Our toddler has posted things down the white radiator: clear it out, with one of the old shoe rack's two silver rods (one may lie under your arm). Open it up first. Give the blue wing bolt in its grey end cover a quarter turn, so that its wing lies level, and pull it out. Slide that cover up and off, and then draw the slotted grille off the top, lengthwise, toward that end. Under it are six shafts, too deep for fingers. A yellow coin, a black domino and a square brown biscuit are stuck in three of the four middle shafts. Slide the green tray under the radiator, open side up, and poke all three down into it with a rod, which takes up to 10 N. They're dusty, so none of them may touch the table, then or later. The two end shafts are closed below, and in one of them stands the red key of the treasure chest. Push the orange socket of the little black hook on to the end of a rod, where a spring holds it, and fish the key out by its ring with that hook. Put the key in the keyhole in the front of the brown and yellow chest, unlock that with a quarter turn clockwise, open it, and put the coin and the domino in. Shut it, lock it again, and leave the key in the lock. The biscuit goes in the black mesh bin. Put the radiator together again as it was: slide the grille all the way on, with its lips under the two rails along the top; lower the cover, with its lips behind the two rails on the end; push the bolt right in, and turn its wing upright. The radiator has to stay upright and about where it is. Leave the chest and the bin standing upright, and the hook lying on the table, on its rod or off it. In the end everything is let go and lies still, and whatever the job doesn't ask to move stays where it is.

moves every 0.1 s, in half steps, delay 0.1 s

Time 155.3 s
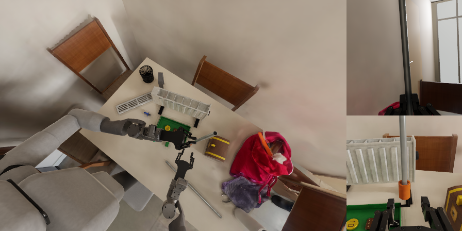C574 R518673252536507593593499464040e523619136 L523624260593468481480500402008e382657290

L459432592
L458432588
L457434590500500500493
L457434592
L462452583502500499493e469482512
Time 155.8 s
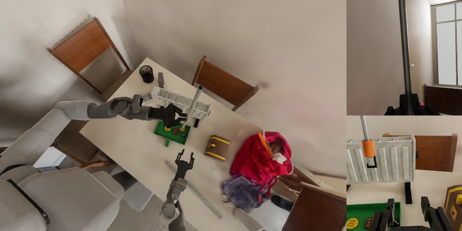C574 R518674252536507593593499464040e523619136 L512608280593468480478499402008e373649297

L468468574e476490505
L471482571
L482490547
L480494548
L473498557499502502493
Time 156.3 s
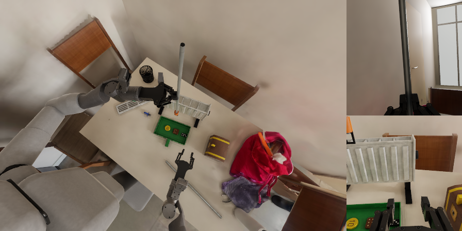C574 R518674252536507593593499464040e523619136 L505601295592467479478500403008e367645300

L470498577
L481500551
L480506548
L473508557
L471508573
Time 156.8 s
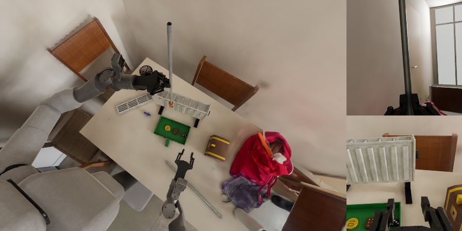C574 R518674252536507593593499464040e523619136 L499601307592468477476500403008e363643301

L481506553
L484506541500500500493e501504498
L483506537e502504499
L485510539
L489510530
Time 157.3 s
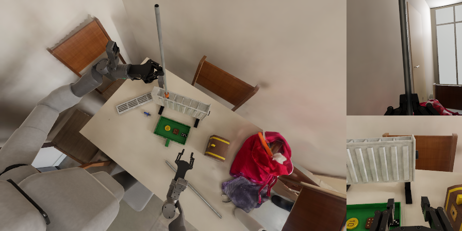C574 R518674252536507593593499464040e523619136 L493601319592467477476501403008e361642301

L490508526
L492504521
L493504519
L495502517
L495502517
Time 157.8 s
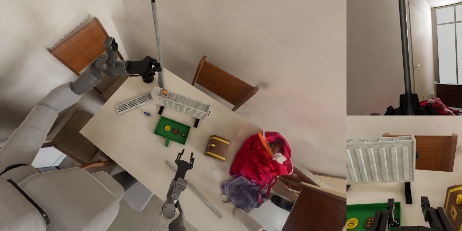C574 R518674252536507593593499464040e523619136 L491602323592468477476500403008e361642301

L493502517
L494504513
L497502510
L501502504
hold
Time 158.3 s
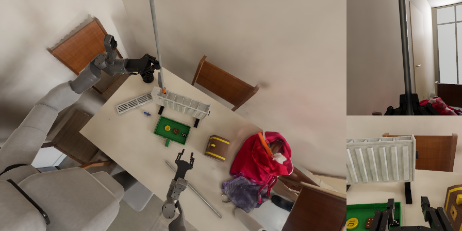C574 R518674252536507593593499464040e523619136 L490603326592468478476500403008e360642301

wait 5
L500516500
L500532500
L500558500
L500572500
L502578501
L502578501
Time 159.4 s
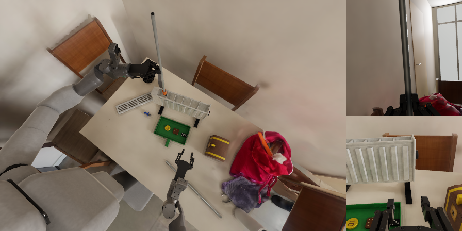C574 R518674252536507593593499464040e523619136 L490613326592467478477501403008e360645299

L501568498
L501560498
L501544498
L500536500
L500530500
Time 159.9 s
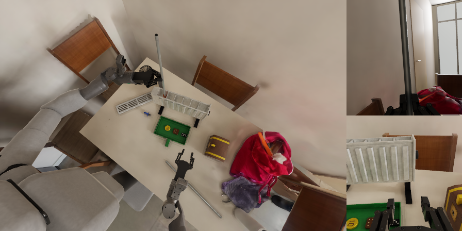C574 R518674252536507593593499464040e523619136 L490626326592468478477501403008e361649297

L501532498e503518488
L501522498e503514490
L500508500
L495502503
L488502505
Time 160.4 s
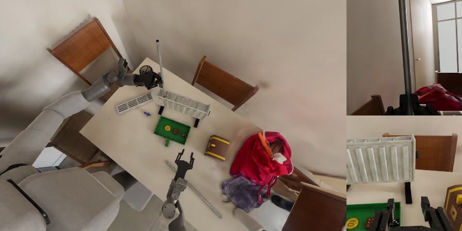C574 R518674252536507593593499464040e523619136 L490630326592468478477500403008e361651296

L484502506
L484502506
L486502504
L486504504
L491504502
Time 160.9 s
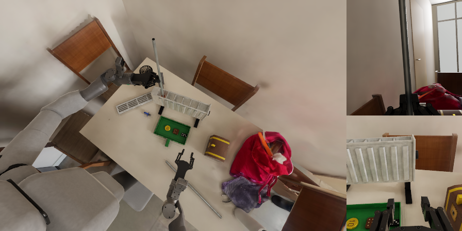C574 R518674252536507593593499464040e523619136 L487630328592468478477500403008e359650296

L496502501
L498492499
L498486499
L498480499
L498478499
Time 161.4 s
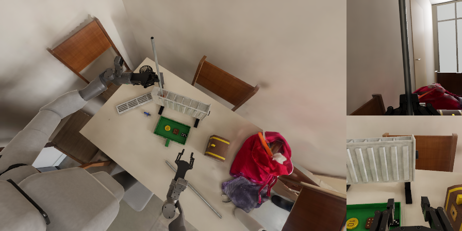C574 R518674252536507593593499464040e523619136 L486629328592468478477500403008e359650296

L498476499
L498474499
L500462500
L500450500
L498442499
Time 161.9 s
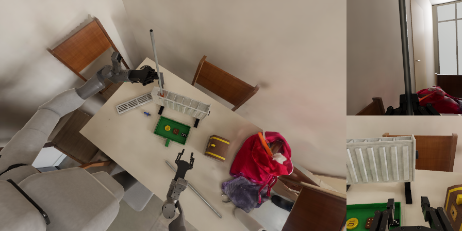C574 R518674252536507593593499464040e523619136 L486622328592468478477500403008e358648297

L498442499
L498442499
L498442499
L498442499
L498442499
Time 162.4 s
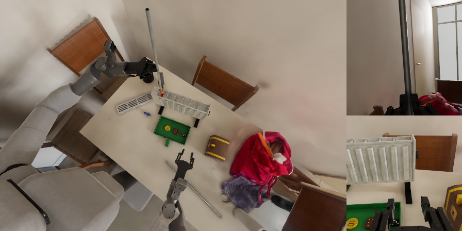C574 R518674252536507593593499464040e523619136 L486609328592468478477500403008e358644299

L498442499e507492504
L498442499e509494505
L499440498
L499440498
L499442498
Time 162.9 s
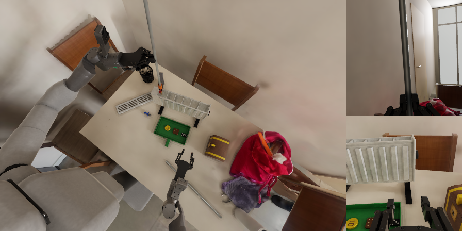C574 R518674252536507593593499464040e523619136 L486595328592468478477500403008e360641301

L499442498
L499464496
L499484498
hold
hold
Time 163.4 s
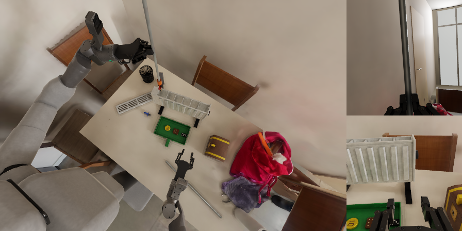C574 R518674252536507593593499464040e523619136 L486587328592468478477500403008e361638303

hold
L510500480
L521500464
L527502451
L526506453
L524506453
L526506453
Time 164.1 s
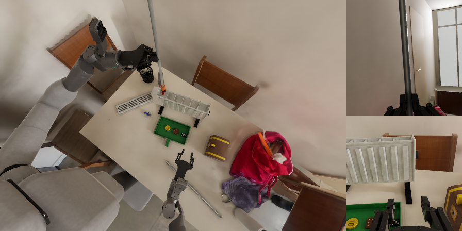C574 R518674252536507593593499464040e523619136 L491586320592467478477500403008e363639302

L526506453
L526506453
L524506453
L524506453
L526506453
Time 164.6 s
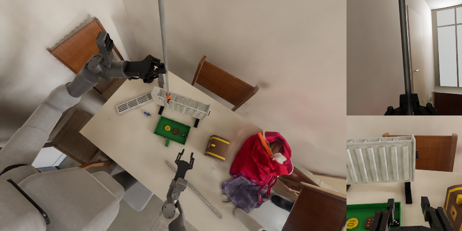C574 R518674252536507593593499464040e523619136 L497586309592467478477500403008e366642302

L526508453
L525510451e524520490
L524512453e524520490
L523512455
L523514457
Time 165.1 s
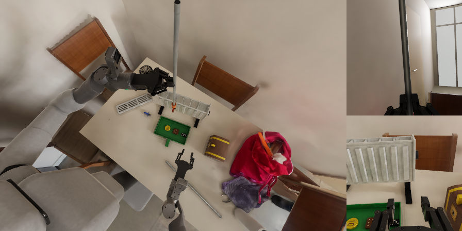C574 R518674252536507593593499464040e523619136 L503587298592468478477500403008e371645300

L523518455
L523520455
L523524457
L521524456
L520526458
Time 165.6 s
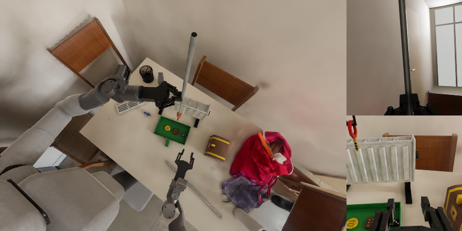C574 R518674252536507593593499464040e523619136 L509591288592468478477500403008e375648298

L520528458
L522530461
L520530460499502502493
L520530460
L519530462e518524480
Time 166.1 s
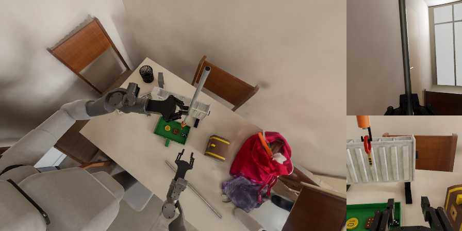C574 R518674252536507593593499464040e523619136 L514598279592468478477500403008e379651295

L520530460e519524478
L519530462
L519528462
L521530462
L521530464
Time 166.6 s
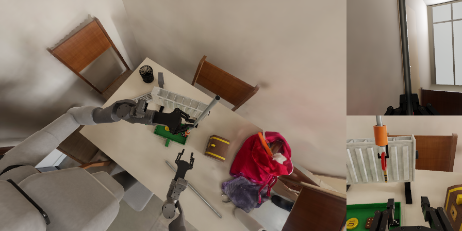C574 R518674252536507593593499464040e523619136 L519604270592468477476500403008e383655291

L517526470
L513522477
L508514488
L505512489
L505510489500502500493
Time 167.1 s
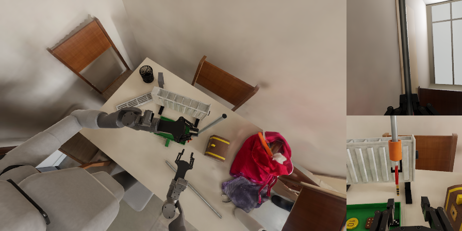C574 R518674252536507593593499464040e523619136 L523608264592468477476500403008e386657289

L508512488
L507512490
L506512487
L505512489
L505510491
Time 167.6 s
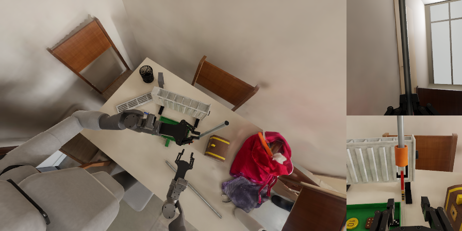C574 R518674252536507593593499464040e523619136 L524610262592468476475500403008e387658288

L503506497
L501504498
hold
hold
hold
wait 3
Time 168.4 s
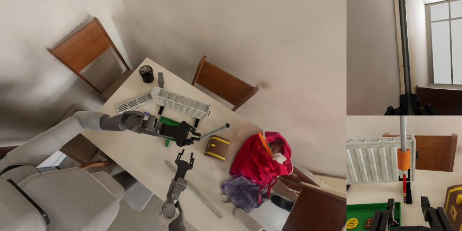C574 R518674252536507593593499464040e524619136 L525611261592469476475500403008e388659288

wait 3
R502500509499500502493
R503500518499500502493
R506496523502500501495
R506496516
R504498514500500500494
R504498514499500502494
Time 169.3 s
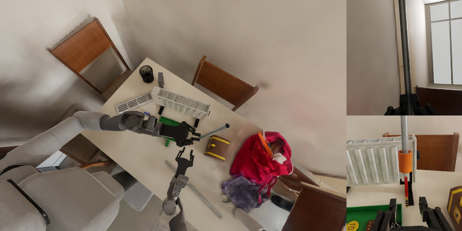C574 R518674255536508593593500464032e524621138 L524611261592469476475500403008e388659287

R506496516
R506498514
R505498510
R504498509
R505498510
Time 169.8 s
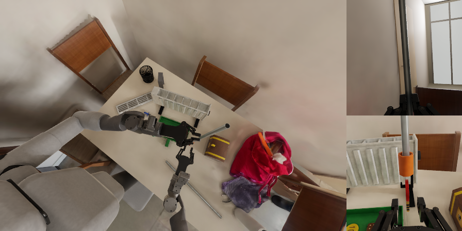C574 R519674258536508593593501464028e525622139 L524611261592469476475500403008e388659287

R505498510
R505498510
R505496512
R504496509
R504496507501500498495
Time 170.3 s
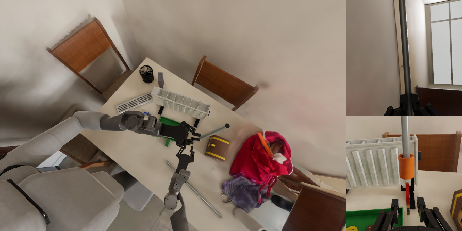C574 R520675260536508593593501464028e525623140 L524611261592469476475500403008e388659287

R506498508500500500495
R505498510
R505498512
R505498510
R506498508
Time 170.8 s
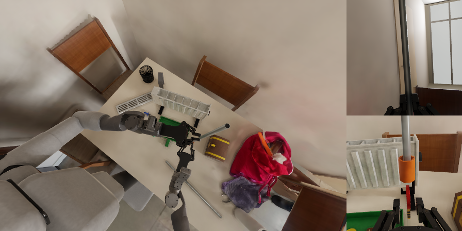C574 R521675262536509593593501464023e525623141 L524611261592469476475500403008e388659287

R503498505501500498477
R501496502501500498477
R501496502500500500488
R501496502
R502496501
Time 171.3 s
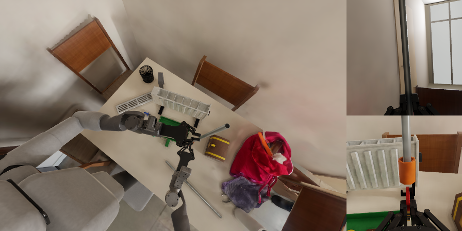C574 R521675263536509593593501464005e525624142 L524611261592469476475500403008e388659287

R502496501
hold
hold
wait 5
L501506502
L503510505
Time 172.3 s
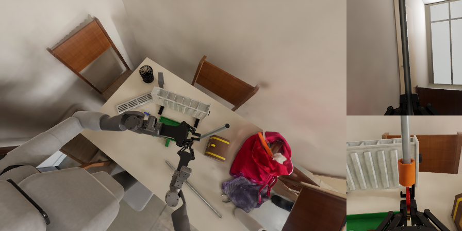C574 R521674263536508593593501464005e525623142 L524611261592468476475500403008e388659287

L505516504
L508516502
L515510498
L521504493
L524500490
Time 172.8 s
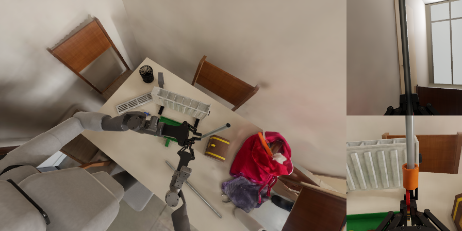C574 R521674263536508593593501464005e525623142 L526614261592468476475500403008e389659287

L527498493
L531496509
L532492520
L529492523
L517492513
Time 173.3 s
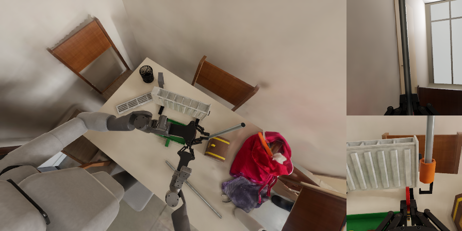C574 R521674263536508593593501464005e525623142 L533613262592469476475500403008e395657286

L513494512
L513494512
L513492512
L512494510
L511494512
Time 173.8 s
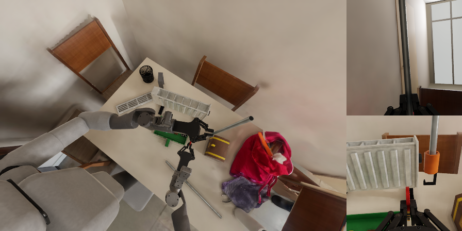C574 R521674263536508593593501464005e525623142 L536612265592469476475500403008e398655286

L513494512e509482511
L513492512e509480511
L508498507
L503500503
hold
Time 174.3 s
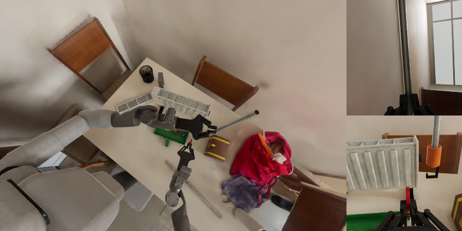C574 R521674263536508593593501464005e525623142 L539611267592468477475500403008e399652288

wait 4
L501494517500496500493e498494506
L502474565502484501493e496474522
L498442637506466500493e487446544
L484400699509450498493e478418560
L458354740508438494493e470394566
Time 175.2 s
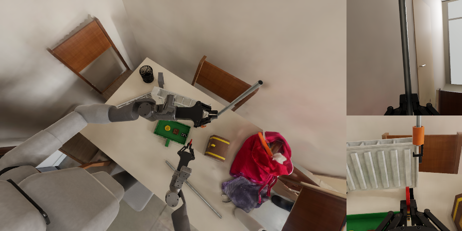C574 R521674263536508593593501464005e525623142 L539604285595469491491501400008e398645293

L418308762508430488493e458378565
L437370659507456492493e472422538
L408350654504454487493e464418531
L353306693500440479493e449394531
L375334643504454480493e458420523
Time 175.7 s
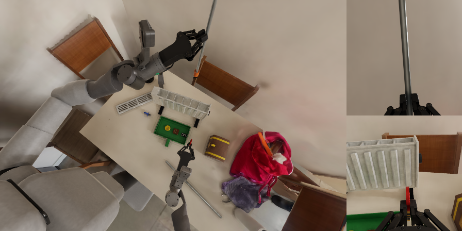C574 R521674263536508593593501464005e525623142 L520567337585461536540501408008e390623304

L362342610502458480493e457426513
L319330621495450476493e446416507
L350356588500462479493e455436506
L372388555499472481493e463450500
L370404554495472482493e463454498
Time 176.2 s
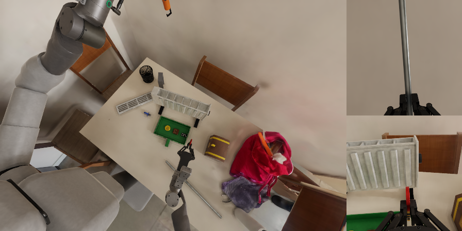C574 R521674263536508593593501464005e525623142 L484529365557449564570489429008e378604308

L375408543499474483493e466462496
L448462514500490494493e486484498
L491494504
hold
hold
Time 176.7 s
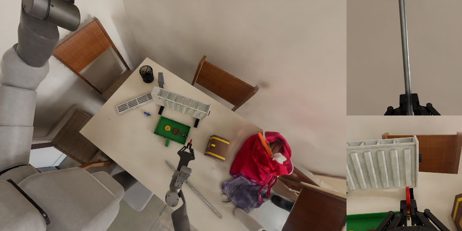C574 R521674263536508593593501464005e525623142 L467516371544446571577482439008e373598307

hold
L506528514496500507493e496504501
L528606546482500526493e482512503
L546724586465498550493e467524505
L542840608448498572493e453536505
L517736570465498548493e468526503
L484784556458500552493e460528501
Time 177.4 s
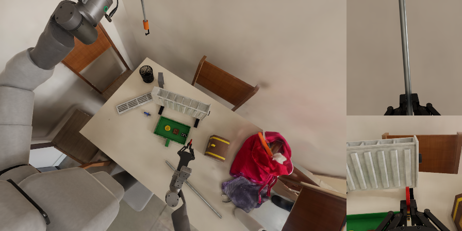C574 R521674263536508593593501464005e525623142 L475562387557484581581495442008e367602308

L441908539431504574493e442534498
L439822532448498558493e457530498
L399810490445498553493e456528494
L431698480461502533493e470516496
L362792452442498550493e455526491
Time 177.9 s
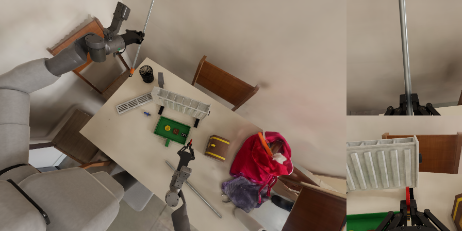C574 R521674263536508593593501464005e525623142 L461637392551547572580505440008e357608307

L320822394424498553493e448524487
L354740420447496541493e459520490
L371672413454498530493e467516491
L371656390448498529493e470514489
L375636408459496528493e472512490
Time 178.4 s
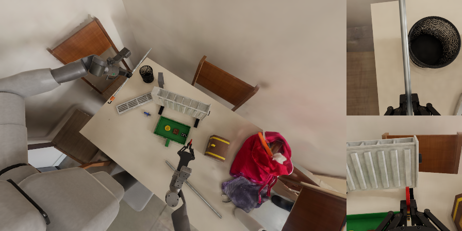C574 R521674263536508593593501464005e525623142 L427696371527589536579501439008e348613305

L451552461485498510493e488504497
L493510490
hold
hold
hold
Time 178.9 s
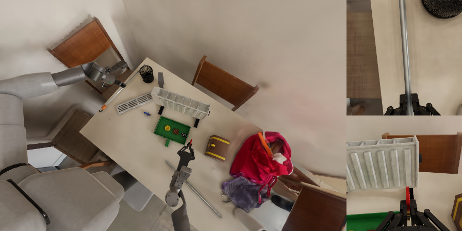C574 R521674263536508593593501464005e525623142 L416707362519595525580500440008e345614304

L498512499
L498522499
L496528499
L499528498
L500526500
L499524498
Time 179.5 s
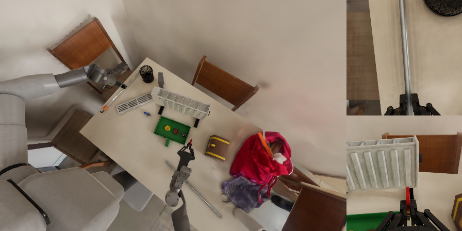C574 R521674263536508593593501464005e525623142 L416712363519595525580500440008e346615304

L498520499
L498518499
L500518500
L498518499
L499516498
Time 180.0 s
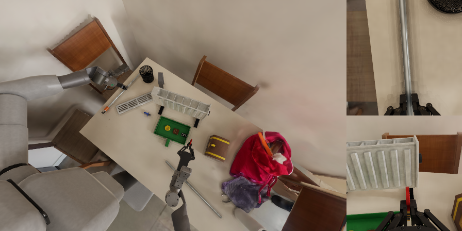C574 R521674263536508593593501464005e525623142 L417716363519595525580500440008e347617305

L499510498
L497510497
L495510496
L495510494
L495510494
L495510494
L493510494
L493510494
L495510494
L495510494
L495510494
L493510494
L493510494
L495510494498500501514
L495510494498500501509
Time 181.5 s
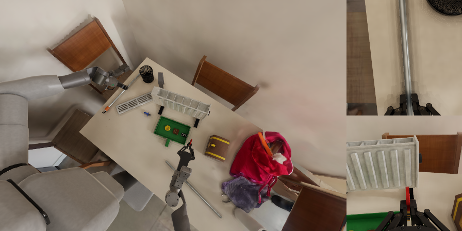C574 R521674263536508593593501464005e525623142 L417716363520595526580500440009e347617305

L495510494498500501506
L499504498
L499504498
L499504498
L499486498500500500505
L499470498500500500505
L501456502500500500508
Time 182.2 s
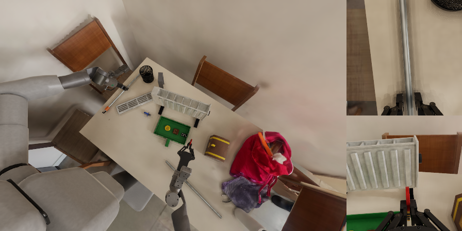C574 R521674263536508593593501464005e525623142 L416716362519595525580500440019e347617305

L503452503502500501505
L503452503502500499508
L503452503501500498506
L503468505
L503484503
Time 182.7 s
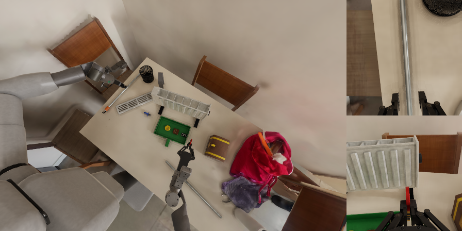C574 R521674263536508593593501464005e525623141 L416706362518595524580500440030e344614304

hold
hold
L501496502
L501496502
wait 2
R506510502489490495497
R512518503478480489497
R522516502475480486497
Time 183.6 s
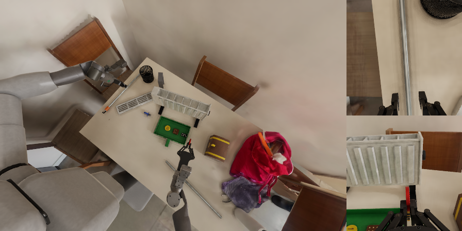C574 R521676263531513594595498469005e525622140 L416705362519595525580500440030e344613304

R522512502475480486497
R522512502475478486497
R524512503475480486497
R526512505475480486497
R521512506475478486497
